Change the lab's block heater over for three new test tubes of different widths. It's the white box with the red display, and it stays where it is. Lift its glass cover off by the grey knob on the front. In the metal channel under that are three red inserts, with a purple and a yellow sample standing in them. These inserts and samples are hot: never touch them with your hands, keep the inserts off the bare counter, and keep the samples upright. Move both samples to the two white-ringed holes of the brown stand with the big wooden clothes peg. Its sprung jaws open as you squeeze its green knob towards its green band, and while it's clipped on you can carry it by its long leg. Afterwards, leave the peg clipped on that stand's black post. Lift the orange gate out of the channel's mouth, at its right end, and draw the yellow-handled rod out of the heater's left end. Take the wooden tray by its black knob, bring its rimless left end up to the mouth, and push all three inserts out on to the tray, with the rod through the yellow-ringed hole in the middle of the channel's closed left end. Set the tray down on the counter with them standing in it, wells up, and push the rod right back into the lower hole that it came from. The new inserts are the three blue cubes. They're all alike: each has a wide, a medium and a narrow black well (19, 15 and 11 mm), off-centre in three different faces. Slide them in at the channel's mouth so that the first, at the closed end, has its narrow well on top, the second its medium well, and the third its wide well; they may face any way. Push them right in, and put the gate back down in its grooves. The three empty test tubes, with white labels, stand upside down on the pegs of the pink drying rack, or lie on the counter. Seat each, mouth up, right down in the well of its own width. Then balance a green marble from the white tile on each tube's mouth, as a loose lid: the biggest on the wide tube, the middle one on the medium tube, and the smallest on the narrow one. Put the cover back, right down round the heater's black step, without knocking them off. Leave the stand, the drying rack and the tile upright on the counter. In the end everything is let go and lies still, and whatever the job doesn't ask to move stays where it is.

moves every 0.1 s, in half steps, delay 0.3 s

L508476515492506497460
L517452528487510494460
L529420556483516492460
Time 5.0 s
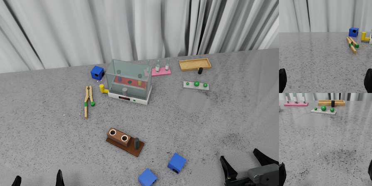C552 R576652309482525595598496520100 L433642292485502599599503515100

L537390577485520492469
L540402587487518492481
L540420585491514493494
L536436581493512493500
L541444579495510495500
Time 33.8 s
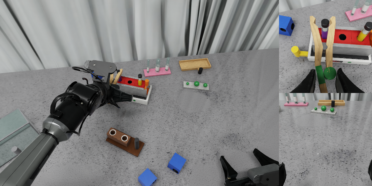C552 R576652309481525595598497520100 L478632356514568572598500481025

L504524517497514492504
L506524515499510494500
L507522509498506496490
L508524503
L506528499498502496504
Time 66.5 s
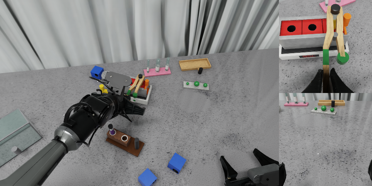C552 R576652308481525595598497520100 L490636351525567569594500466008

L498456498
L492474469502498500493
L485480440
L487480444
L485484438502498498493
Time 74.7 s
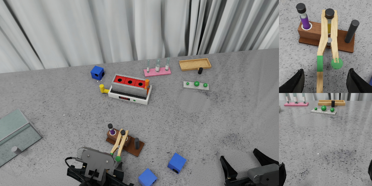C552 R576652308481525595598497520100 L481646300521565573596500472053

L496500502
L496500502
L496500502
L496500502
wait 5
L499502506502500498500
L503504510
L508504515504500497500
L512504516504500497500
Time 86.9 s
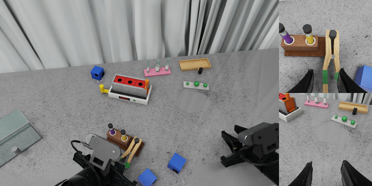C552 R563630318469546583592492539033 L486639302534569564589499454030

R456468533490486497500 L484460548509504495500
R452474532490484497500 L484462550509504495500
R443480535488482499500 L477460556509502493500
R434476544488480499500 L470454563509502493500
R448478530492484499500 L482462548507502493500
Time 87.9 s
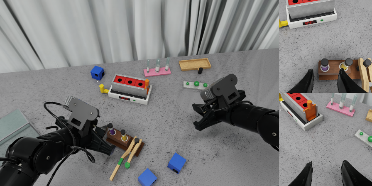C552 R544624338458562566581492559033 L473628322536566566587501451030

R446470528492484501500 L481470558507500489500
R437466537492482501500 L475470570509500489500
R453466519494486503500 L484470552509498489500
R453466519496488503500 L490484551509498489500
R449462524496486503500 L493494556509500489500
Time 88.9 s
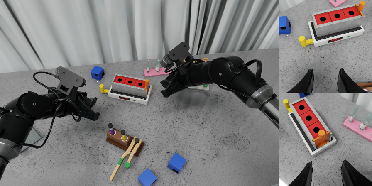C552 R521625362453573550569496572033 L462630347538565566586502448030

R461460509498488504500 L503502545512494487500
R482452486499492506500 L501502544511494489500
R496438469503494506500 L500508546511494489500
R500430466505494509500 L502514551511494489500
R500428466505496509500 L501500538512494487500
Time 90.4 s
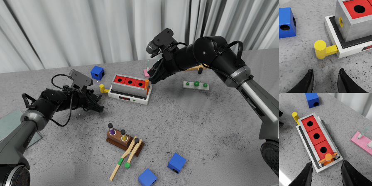C552 R512621367448574544564499577033 L460654367540563566585502447030

L507454507509496489500
L507450505510496487500
L508448501510496487500
L508446501510496487500
L508446499509496489500
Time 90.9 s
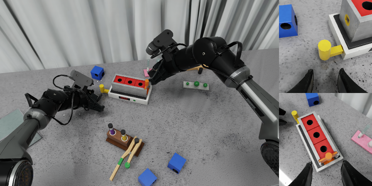C552 R512622367449574543564499577033 L460657369539563567585503447030

L508448499509496489500
L508452499509496489500
L506466499507498493500
L504484497
L500498496
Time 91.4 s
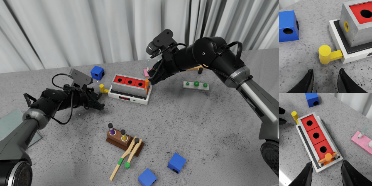C552 R512622368448574544564499577033 L460653370541559569586501449030

L500504496
L500506496
L502506496
L502504496
hold
hold
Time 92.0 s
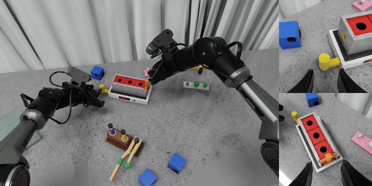C552 R512622368448574544564499577033 L461650370541558571586501449030

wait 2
R495522505 L508512517
R491542511498502500500 L516522534
R486558516 L520532549
R484564518 L525534555502498500500
R486562518 L519522541
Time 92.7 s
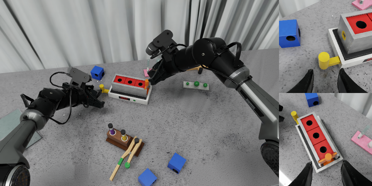C552 R512624368449574544564499577033 L461652371541558570586500449030

R486552514 L511506524
R488540513 L504494515
R493524507 L503490512
R495518505500500498500 L503492510
R495516505 L503494508
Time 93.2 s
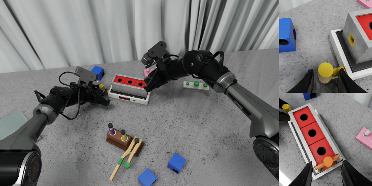C552 R509636371449574543564500576033 L464658377541559570586499450030

R495518505 L501494506
R497518506 L502496504
R497518506
R498516504
R498514504
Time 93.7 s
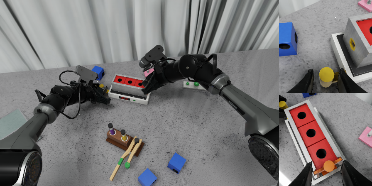C552 R508640372449575543564500576033 L464657378541558571587500450030

R498508502
hold
hold
hold
hold
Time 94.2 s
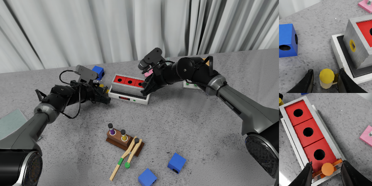C552 R507643373450575543565499576033 L464657378540558571587501450030

R500500498500500500467 L500500500500500500470
R500500498500500500468 L500500500500500500470
R500500498500500500483 L500500500500500500484
R502498500500500500488 L500500500500500500484
R502498500500500500488 L500500500500500500484
R502498500500500500488
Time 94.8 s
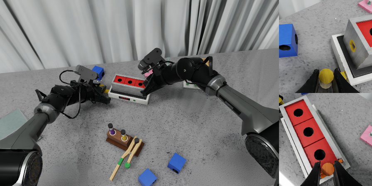C552 R507643373450575543565499576013 L464657378540558571587501450017

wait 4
R500486498 L484500502
R500472498 L469500506
R500444496 L452498510
R500420496 L440498511
R502406496 L432496514
R502400496500500500490 L432494516500500498490
R502432496 L430494516
R504470498 L430492516
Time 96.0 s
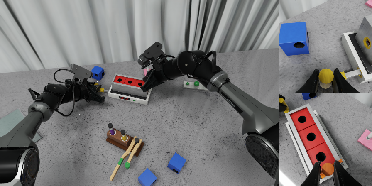C552 R507634373449575543564500577013 L456656380540557571587501450017

R491488479500492498490 L432490514502500498490
R475482457504482498490 L434488514
R473480456506482501490 L453490508
R465488443506476503490 L459490507
R458502434504472502490 L459488507
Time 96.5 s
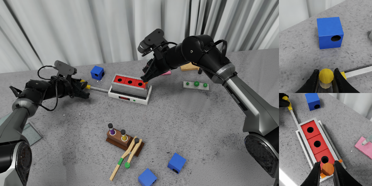C552 R506625371448575541562499579013 L442656384540557572587501450017

R457510436504472502490 L461488507
R460528445504474502490 L463488506
R464544451502478502490 L463488506501500494490
R465558455500480502490 L463488506501500494490
R469566460500480502490 L467486504
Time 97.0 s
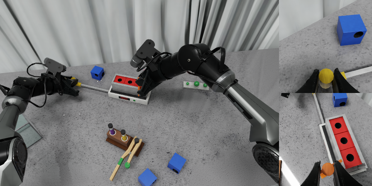C552 R499627357441575532545498589013 L433655387540557572586503450017

R470568462500482502490 L469484504
R474560469500484502490 L475484503
R479552477500490502490 L493470511
R484546486498494504490 L506460517
R489538493 L510460515500498496490
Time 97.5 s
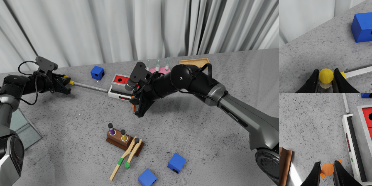C552 R495640350438575523534498594013 L427655389540556572586503450017

R493538495 L518462514
R494536497 L523468513
R495536495 L521470513
R495530495 L515474508
R495522495 L516478502
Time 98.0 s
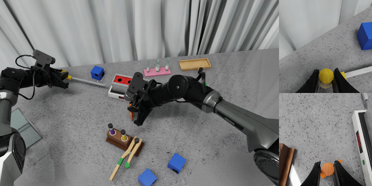C552 R493647348436574522530497595013 L426651393539557572587503450017

R495516495 L518482498500500496490
R495512493 L520484498
R495512493 L523484497
R497510494 L521484496500498496490
R498508496 L513484495
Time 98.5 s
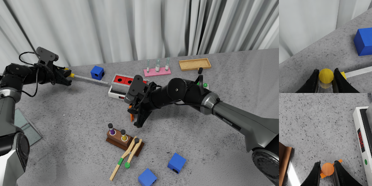C552 R493650348436574522531498595013 L429650394540558571586502449017

R498504496 L504478498
R498504496 L500476498502496496490
R500504496 L500474498504496497490
R500504496 L500474500504496497490
R500504496 L500478500
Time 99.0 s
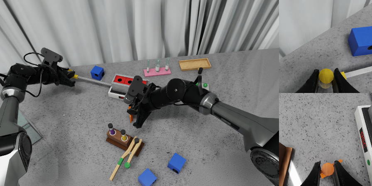C552 R492650348436574522531499595013 L431652394541559570586501449017

R500502496 L500486500
R500502496 L500494500
R500504496
R500502498
hold
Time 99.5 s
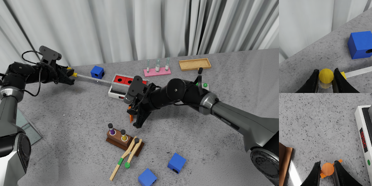C552 R492651348436574521531499595013 L431649393540558571586502450017

hold
hold
hold
hold
R500502500500498498520 L504498498
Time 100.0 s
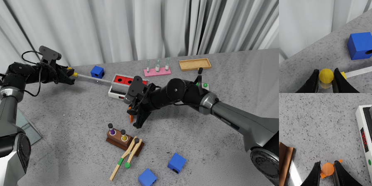C552 R492651347436574521530499595013 L432648394540557571587501450017

R500502500500500498520 L510498497498498500490
R500500500500500498514 L515498496
R501492506 L519498496
R514470504 L519500496
R524452499 L516502498
R537434494 L512502497
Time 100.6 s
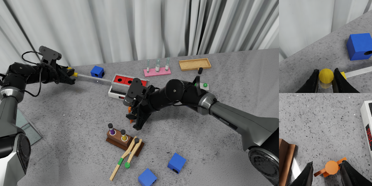C552 R492652346437575518529501596032 L432648393540557572587500451017

R543424493 L508500499
R557444515506508503500 L506500501
R568466536505514505500 L506500501
R562486540505514505500 L506500501
R563498542503514504500 L506500501
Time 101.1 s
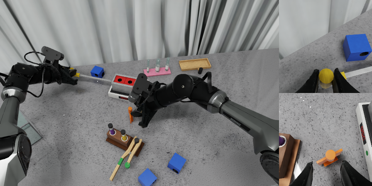C552 R497644345437575519529500596032 L434648393540557572587500451017

R563498544503516504500 L504500500
R572496553503518506500
R553494541503516506500
R553496541505516507500
R559498543505516507500
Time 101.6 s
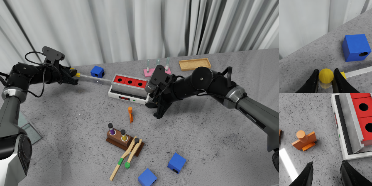C552 R512643354439574527539499592032 L435648393540558571587500451017

R570500551505518507500
R555498541503516504500
R553502541503516504500
R559506543503516506500
R570512551503518506500
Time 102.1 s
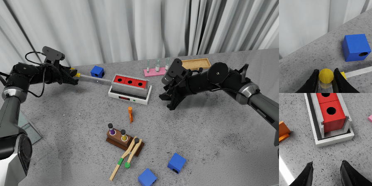C552 R523644361440573533547498588032 L435648393540558571587500451017

R555512541501516506500
R553516541500516504500
R559516543499516506500
R570516551501518506500
R553508541503516506500
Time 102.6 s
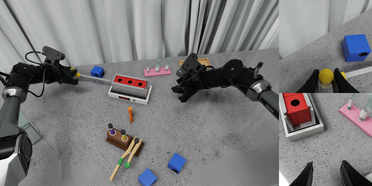C552 R535644370442570541555497583032 L435648393540558571587500451017

R553504543503516506500
R557504547503516506500
R570508553503518506500
R553504541503514506500
R555502541503514506500
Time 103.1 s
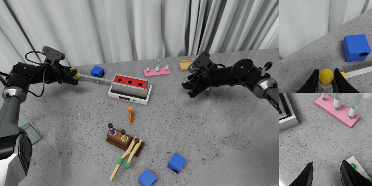C552 R548648378446569547564497577032 L435648393540558571587500451017

R559502545503516506500
R566502550503518506500
R553500541503514506500
R546498536503512506500
R539496531505510507500
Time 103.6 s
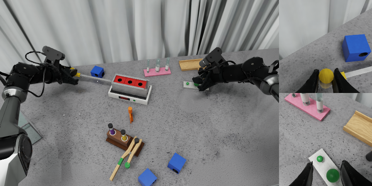C552 R559650386449568553571498571032 L435648393540558571587500451017

R537494529505510507500
R531494524503510504500
R528492521503508504500
R522490519503508504500
R520490515503506504500
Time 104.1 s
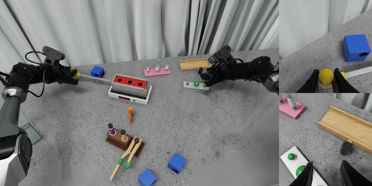C552 R568652392453567557576498565032 L435648393540558571587500451017

R518490514503506504500
R518488514503506506500
R518488514503506506500
R513486512503506504500
R507486507503504504500
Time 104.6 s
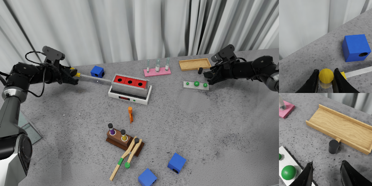C552 R572653395454567559578498563032 L435648393540558571587500451017

R503486506503502504500
R503486504
R503486504
R502484504
R502486504
R500490502
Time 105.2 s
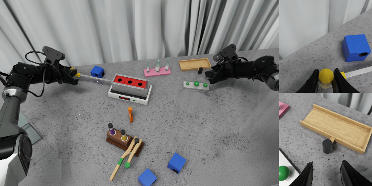C552 R573653396455566560579498562032 L435648393540558571587500451017

R500492500
R498496498
R498496498
R498496498
hold
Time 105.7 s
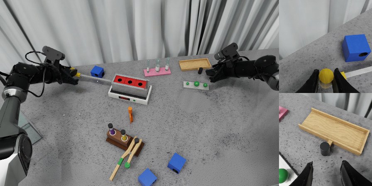C552 R574652396454565561579499561032 L435648393540558571587500451017

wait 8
R491512511
R483522520
R477532527
R476538529
R479536528
R487524521
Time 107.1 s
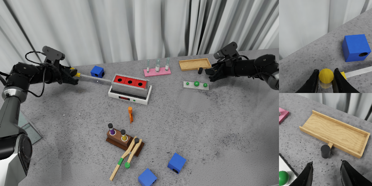C552 R572652398453564561579498562032 L435648393540558571587500451017

R490520517
R490518517
R490520517
R488520517
R488520517
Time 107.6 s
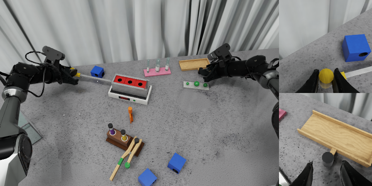C552 R569657401453564560578498562032 L435648393540558571587500451017

R488518517
R492514513
R495510509
R497508508
R497506508
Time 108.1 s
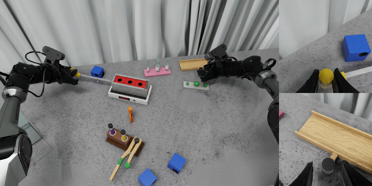C552 R568659403453565560578499562032 L435648393540558571587500451017

R497506506
R497506506
R498506504
R498504504
hold
hold
